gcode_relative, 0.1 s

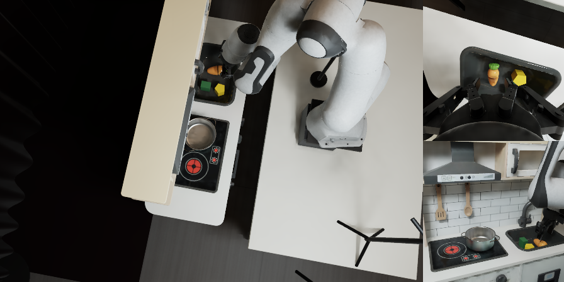R 416 -157 20, 24 -6 -97, -24 96 -11, 61. Camera 354 466 1500, 3 -21 -98, -99 -17 0

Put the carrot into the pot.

G91 G1 X0.0 Y0.0 Z-1.2 A0.1 B0.2 C-0.2 S60.8
